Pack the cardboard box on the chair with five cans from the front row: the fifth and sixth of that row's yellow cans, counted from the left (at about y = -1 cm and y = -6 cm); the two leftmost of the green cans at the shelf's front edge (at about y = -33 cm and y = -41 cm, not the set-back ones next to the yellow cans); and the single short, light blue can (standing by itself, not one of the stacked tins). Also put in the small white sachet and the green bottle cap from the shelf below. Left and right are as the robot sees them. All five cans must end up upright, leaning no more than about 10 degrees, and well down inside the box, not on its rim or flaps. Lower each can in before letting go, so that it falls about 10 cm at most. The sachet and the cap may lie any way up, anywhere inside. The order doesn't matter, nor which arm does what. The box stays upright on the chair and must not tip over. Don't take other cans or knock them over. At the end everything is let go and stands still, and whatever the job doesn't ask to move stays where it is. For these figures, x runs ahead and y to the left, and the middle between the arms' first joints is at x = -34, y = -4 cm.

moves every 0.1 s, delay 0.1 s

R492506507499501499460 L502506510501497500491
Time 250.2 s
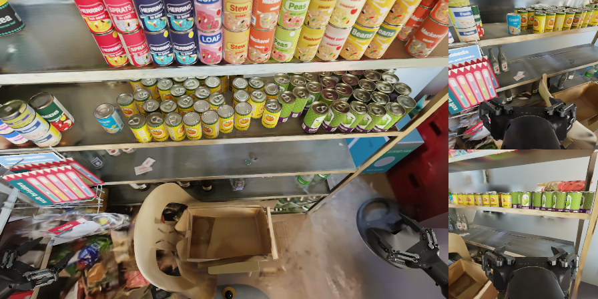C559 R610662292458526587590501544103e589678164 L387665277526560576594500467104e400633137

R484512514497501499460 L504513520502493499491
R468520526495501498460e503495494 L511523536504489498493e491506509
R460527534493503496477e506494496 L513529548505486498500e484506516
R449533537491502496488 L519536554503486499500
R448532540492502496500 L519535559503485499500
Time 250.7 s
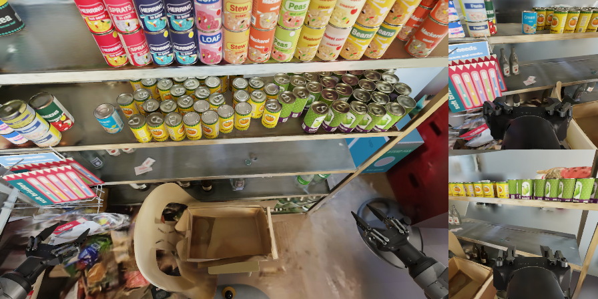C559 R597675305465538586593501537053e592676165 L388677296507555583600501490095e393636147

R447530542493501497500 L521532561500487499500e453508560
R447530542493501497500e552481519 L520531562497489499500e443489578
R448530542492502497500e589454526 L515531562492491500500
R446542539488502495500e597448551 L513530562488492500500
R442549540487503495500e577462580 L509525564487494501500
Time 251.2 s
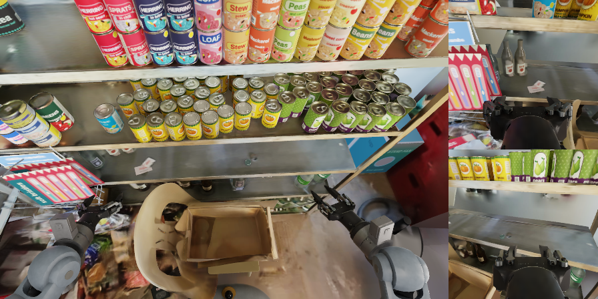C559 R574688326471549582595501533052e608673182 L400693327495561579600497509095e374640181

R444549543487503494500e552478599 L501529565484492501500e517570591
R448546544488503495500e525491604 L509537568483493499500e529582591
R452539545490503495500 L522539574485497499500e528556601
R458532542492503496500 L526540565487500499500e523528590
R461527539493503497500e479506572 L518540548490501500500e518510569
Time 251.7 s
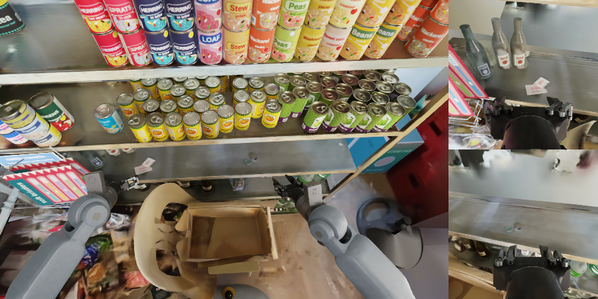C559 R548709347480566572597501526052e622667221 L404711350490577563599499517095e376652214

R470523533495502498500 L505535526492500501500
R474520528496502498500 L502532513493499500500
R480520522495502498500e481499538 L505525510495499499500
R480517520495501499500e484495535 L504522508496499499500
R484514521497501498500 L502512504e500490513
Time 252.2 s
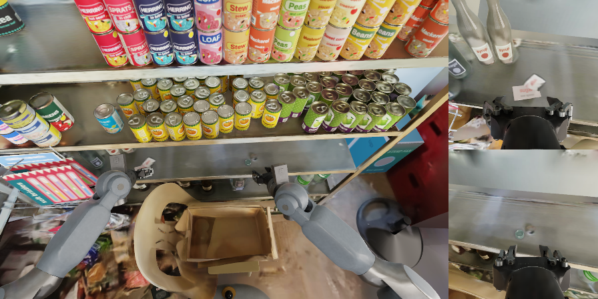C559 R534719359484573567597500523052e611669245 L408725359490583554598500517095e381654233

R482515519496500499500 L501504501e494485508
R485515516496500499500e484495526 L496498501
R488512516497501499500
R494507510
R498503503e499496507 Le496491503
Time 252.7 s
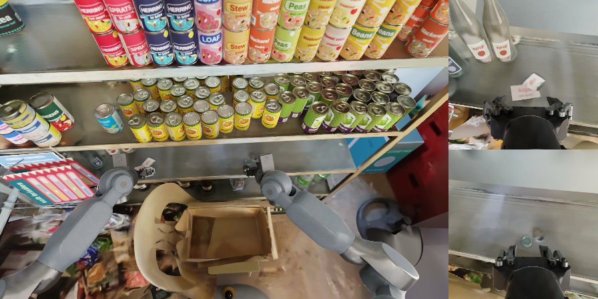C559 R526725367485576563597500523052e604668256 L408726359491584554598500517095e381651235

R502501501e503495503 Le496491503
R502500501 L498499500
hold
hold
hold
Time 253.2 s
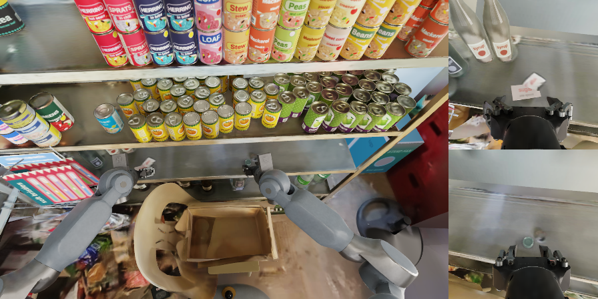C559 R527725367485576563597500523052e604667257 L408726359491584554598500517095e380650236

hold
hold
hold
hold
R498503506 L499503507502500501500
R497505513 L497507513504500501500
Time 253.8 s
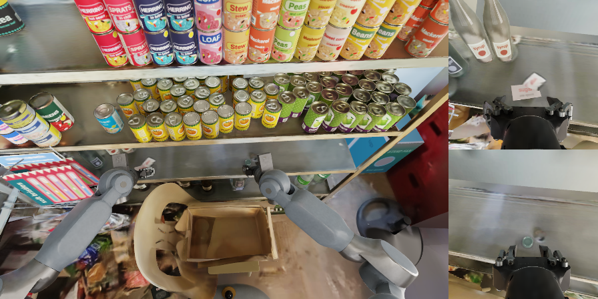C559 R527726367486576563597500523052e603666258 L408726360490583555598500518095e380649236

R496508513 L497511512503500501500
R497509510e500486515 L496513508502499501500e501494509
R498510505e504482515 L498512504e499491509
R501507504 L497509502
R500505501 L497504502
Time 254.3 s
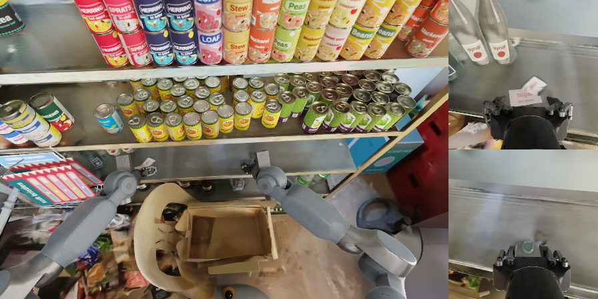C559 R526730372486576563597500522052e603663263 L407731364489581558598500518095e381649239

R499502499 L499503501
R498500499e501496503
R497500499e500496503
R498499500
hold
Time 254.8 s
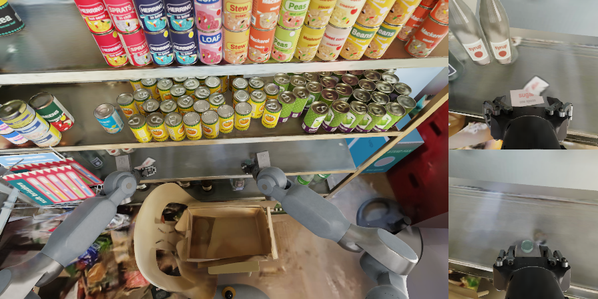C559 R526731372486576563597500522052e603662263 L407731364489581558598500518095e381648239

hold
hold
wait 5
R500499500501500499466 L500500500500500500470
R500500500500500499466 L500500500500500500470
R500500500500500500476 L500500499500500500478
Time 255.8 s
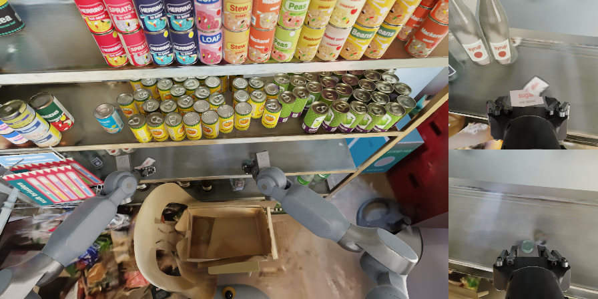C559 R526731371486576563597499523026e603662264 L407731365489580558598501518075e381649239

R501500501500500500492 L500502498499500500491
R502501501500501500492 L500502498499500500491
R503501500500501499492 L500502498499500500491
L500502498
L500502498
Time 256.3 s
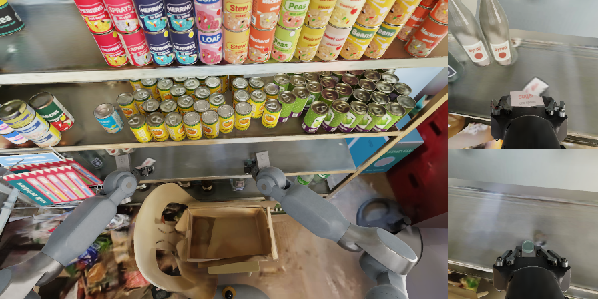C559 R526730372487576563598499522026e604661264 L407731365489581558598500518075e381648239

L500502498
L500501499
R500493493 L500492494
R501486487499499500490 L501483490
R497481481499494500490e520480500 L498472488502502500490
R494481476499491500490e523474501 L497463490504503500490
R490481474499487499490 L500459488503505500490e482473483
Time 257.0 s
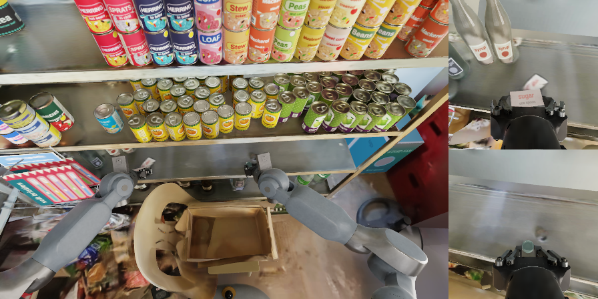C559 R526725364483578560596499528026e608657263 L405724358489581557599501517075e377644234

R486484472499485500490 L508456488502508500490e484471485
R486485472499485499490 L528456487503516500490
R488486472499485499490e517471502 L547461484504523500490
R486485472499484499490e516467504 L560466477504528499490
R489485472499485498490 L560466475505529499490
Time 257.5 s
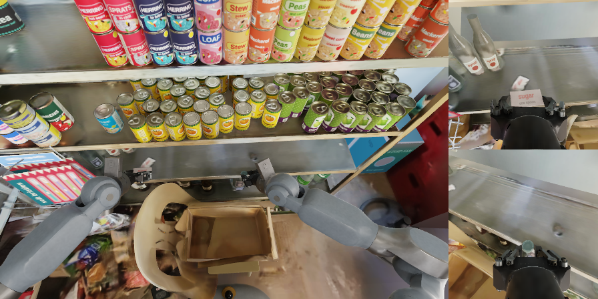C559 R519719349468580551585500553026e617646262 L421707348509580560599500485075e370632226

R485491469499483499490 L560466475505529499490
R484497465499481499490 L561467474504529498490
R486505462498479498490e508475504 L554469477504526498490
R484507462499478497490e504476507 L547471480504523499490
R486509463499479497490 L534478486503517499490
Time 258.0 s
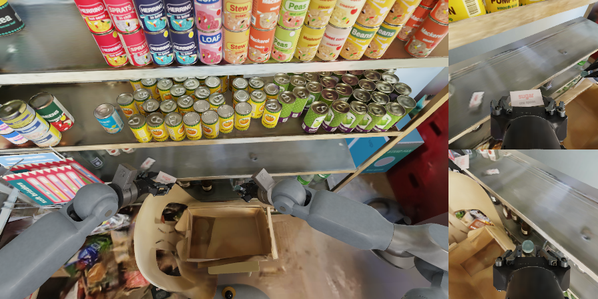C559 R511719331456582535561499579026e621636263 L449694335539576552581500441075e368625222

R484509461499479498490 L523483492503511499490
R484509462499479498490 L510490498502505499490
R483509461499478497490e493481515 L505493501
R482509461499478497490e489479519 L501495503
R484509462500478497490 L500495503e499490502
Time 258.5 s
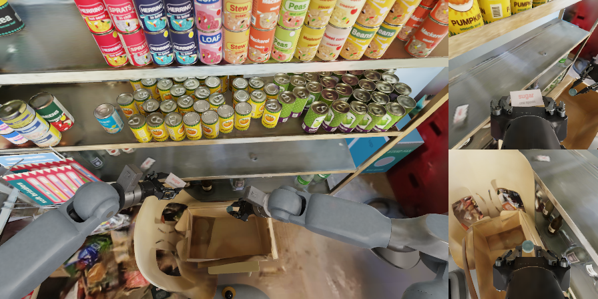C559 R502725311450585514527499596026e618629269 L455691332545575549575499433075e367623223

R485509463500479498490 L500495503e499488502
R484509463500479498490 L498494504
R488506473500484498490e484487518 L500497502
R491504481500489498490e485485516
R497501493501495499490
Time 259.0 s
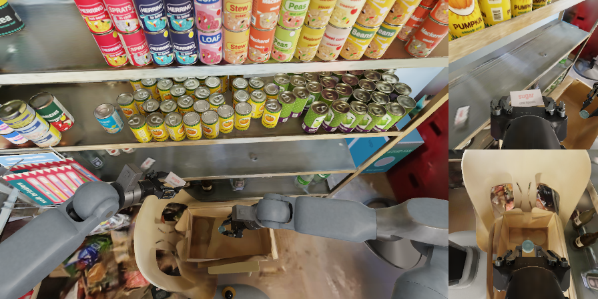C559 R496729295451587498496500600026e612625276 L455690333545574550574500433075e367621224

R499500498
hold
hold
hold
hold
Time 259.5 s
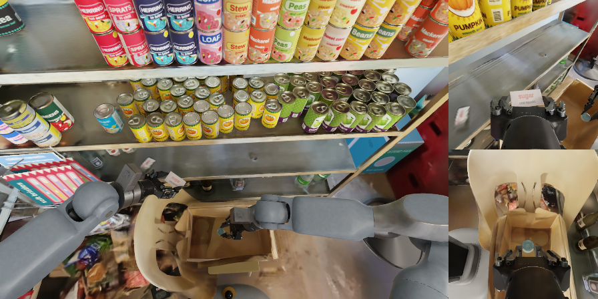C559 R495729294451587498494499600026e610624278 L455690333545574550574500433075e367620224

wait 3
R499511500
R497522500
R496543499
R494555499
R496564499
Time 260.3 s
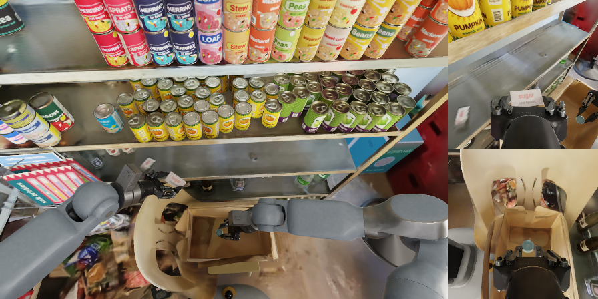C559 R493743295450587499494498600026e606630279 L455690333545574550574500433075e367620224

R496566500
R497567501
R498566500
R501565501
R503564501e479544487
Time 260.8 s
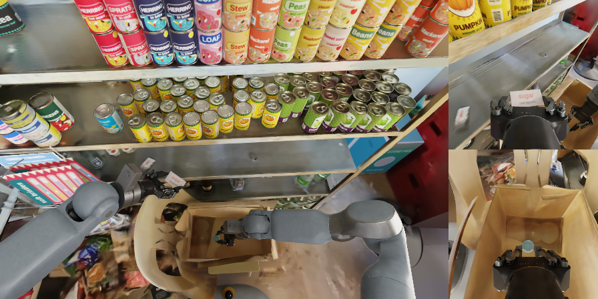C559 R490774294450587498494498600026e594647280 L455690333545574550574500433075e367620224

R505554501e483539485
R503545500
R501530502
R502521501
R502511500
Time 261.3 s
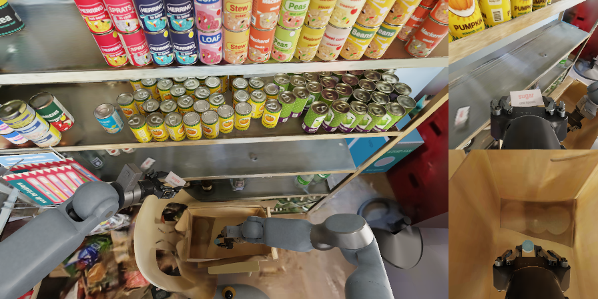C559 R491792295451587499494498600026e586660276 L455690333545574550574500433075e367620224

R501505499
R499502499
R499502498
R499501498
R500501498
hold
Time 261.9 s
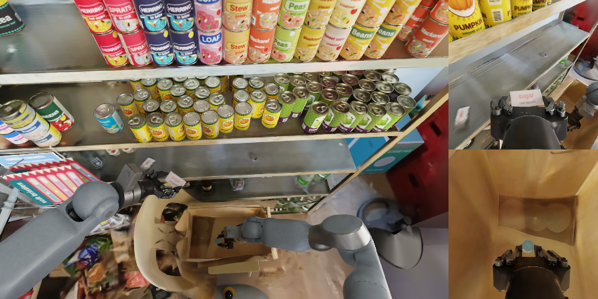C559 R491793295451587498494499600026e585661275 L455690333545574550574500433075e367620224

hold
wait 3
R500500500499500500540
R500500500499500500540
R499500501500500500532
R499500501500500500513
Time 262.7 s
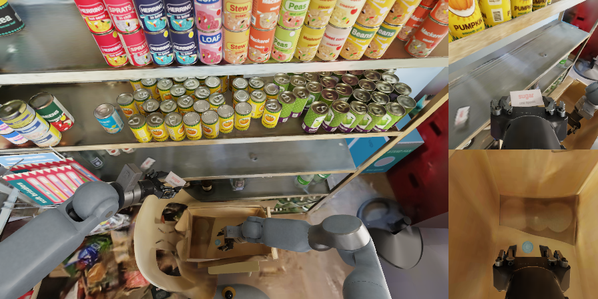C559 R491794294451587498494499600063e585661275 L455690333545574550574500433075e367620224

hold
hold
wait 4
R500488500
R500476500
R501455501
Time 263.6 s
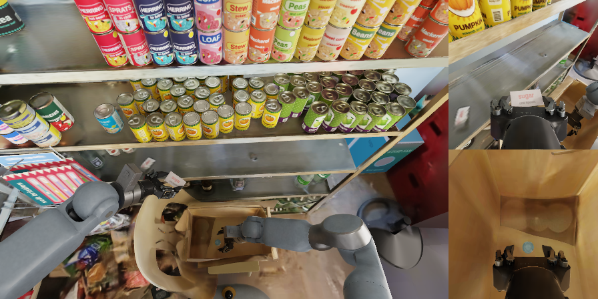C559 R491790294452588497494500600065e589658276 L455690333545574550574500433075e367620224

R502442500
R505431500e539470496 Le500492502
R507428499e541470491 Le500490502
R510427498
R510426498
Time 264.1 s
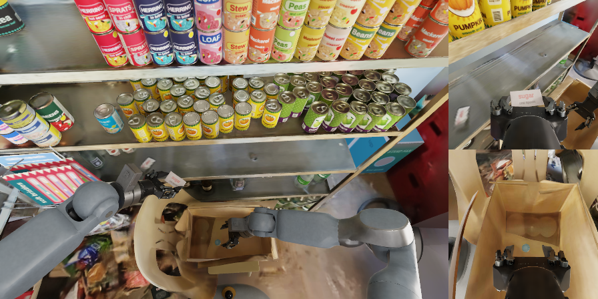C559 R497759295452588498495500600065e605643274 L455690333545574550574500433075e367618224

R513426500501500501500
R514427502501502501500
R519430509501507502500 L507505495500503501490
R522432516501512503500 L515511490499505501490e502493509
R528439524501518503500 L529521481498510502490e504496516
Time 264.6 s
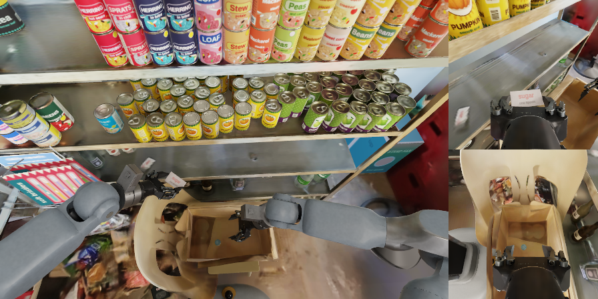C559 R506724299450587503506500600065e621626266 L457692331545575548572500431075e368618227

R530443531501523503500 L536526476498513503490
R534447535501527503500 L543531471497515503490
R535448538502529503500 L546535467496516503490
R537449537503529502500 L547537466496516503490
R537449536503529502500 L547537467497516504490
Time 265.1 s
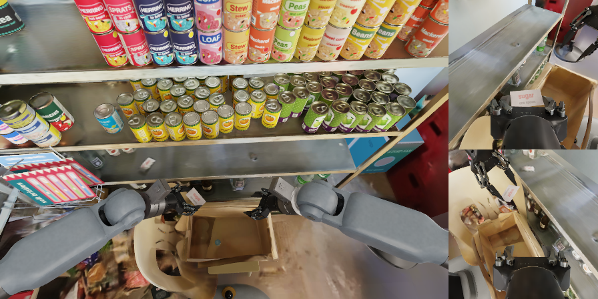C559 R523698317453584528553501585065e633612252 L478707318551579533552501415075e373621239

R536448532504530502500 L546536467497517504490
R536447531504530502500 L545536468497517504490
R534447525503529502500e505485485 L538533472498514504490e525504538
R534446526504529501500 L533529475499512504490e526501536
R532445522505529501500 L521520485500509503490
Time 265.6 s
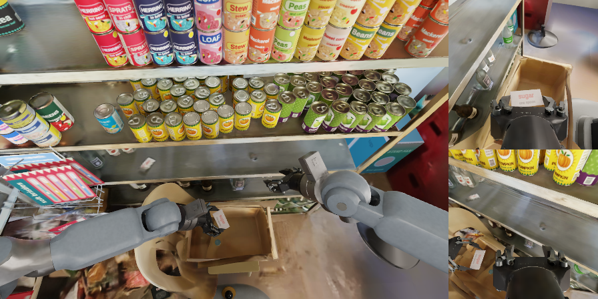C559 R542672333473581553590501544065e636601244 L500724303552584516528501404075e383625255

R531444519505530501500 L515514490500506502490
R529443515505529500500 L505508496
R529443514505529499500 L501504498e507485511
R530443518505529499500 L498502501e506480511
R531445522504528499500 L498501502
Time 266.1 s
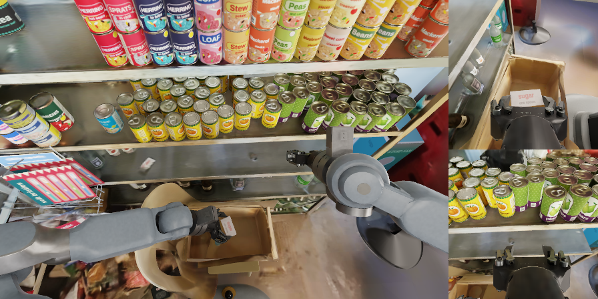C559 R558645341506576564600500490065e633592248 L504727300552584513523501403075e388624262

R528459533503520500500 L497501501
R525473543503513500500 L498501500
R520489536501507500500 Le506484509
R513498526 Le508481511
R507502513 L499500502
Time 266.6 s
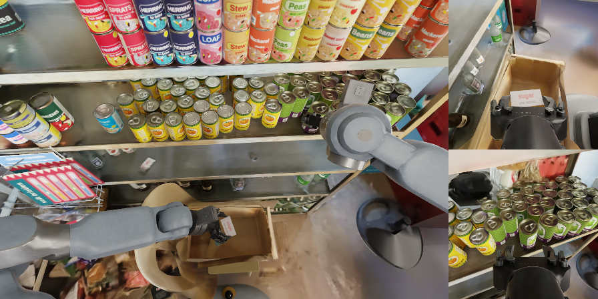C559 R568632356520574564595501470065e627585255 L504727300552585513523501403075e389620264

R504501505
hold
hold
hold
hold
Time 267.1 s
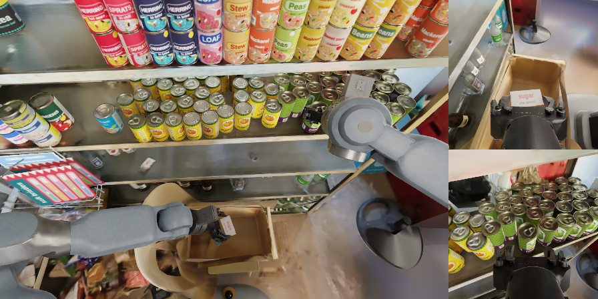C559 R569632358520574564595501469065e626585256 L504727300552585513523501403075e390618266

hold
hold
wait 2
R502504508 L501511500
R504507516500499499500 L503523501
R506509519 L503543499
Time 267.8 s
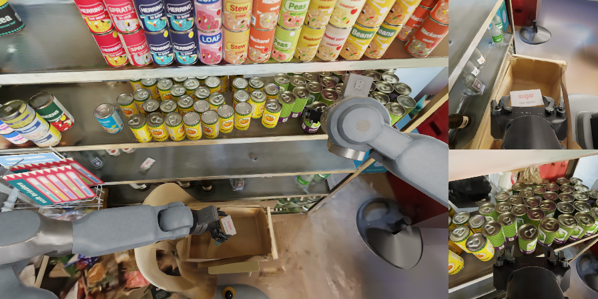C559 R569634361520574564596500471065e626585257 L505731301552584513523501403075e393621267

R506508518 L505554501
R506507515 L504563500498499501490
R506507513e496494503 L504565502
R505506512e495493502 L502566503e520548499
R505503512 L500566502e519550493
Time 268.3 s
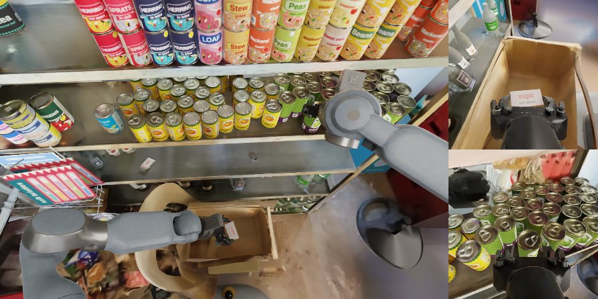C559 R572638369520574564596499471065e624585259 L508760301552585512522501402075e403637271

R503500507 L500563501
R501500502 L499561502
L496552502
L494545501e515532489
L496531501e510524489
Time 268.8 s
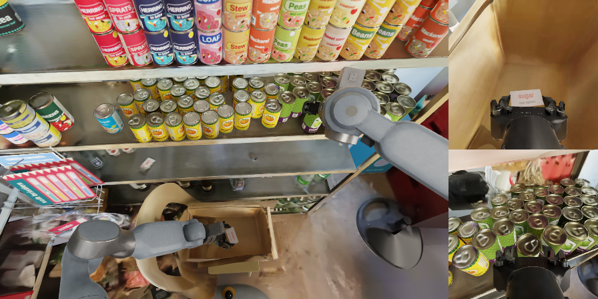C559 R572638370520574564596500470065e623584260 L509787301552585512522501403075e413655269

Re498493498 L498521500
Re498493498 L500509502
R501497501 L500503501
hold
hold
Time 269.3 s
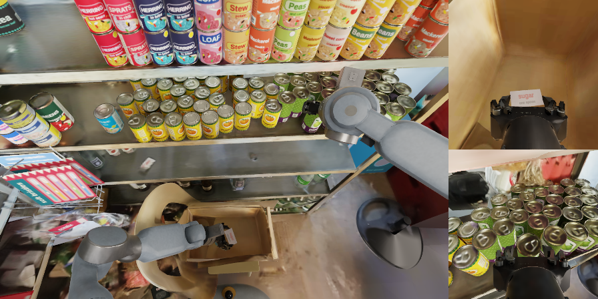C559 R572638371520574564596500470065e623583260 L508793301551585513523500403075e415660267

hold
hold
hold
hold
hold
